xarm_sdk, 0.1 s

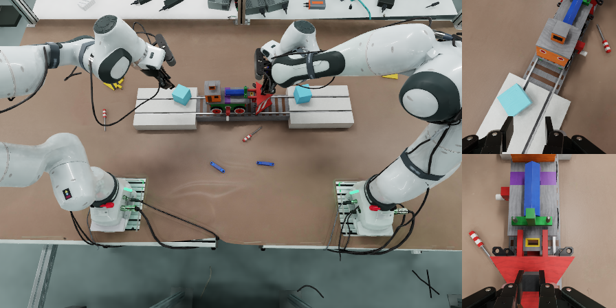R 425 -100 166, -1 26 -96, 100 2 -1, 21. L 397 280 264, 14 -28 -95, -90 -44 -1, 41. Camera -248 14 1157, 36 2 -93, 1 -100 -2
right.set_servo_cartesian([425.0, -99.8, 166.4, -179.5, -15.2, 91.0])
right.set_gripper_position(204)
left.set_servo_cartesian([397.2, 280.5, 264.1, -179.5, -18.2, -64.0])
left.set_gripper_position(401)

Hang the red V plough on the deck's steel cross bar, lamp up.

right.set_servo_cartesian([424.0, -101.6, 164.1, -179.6, -15.2, 91.2])
right.set_gripper_position(2)
left.set_servo_cartesian([397.0, 280.3, 264.0, -179.5, -18.2, -64.0])
left.set_gripper_position(398)
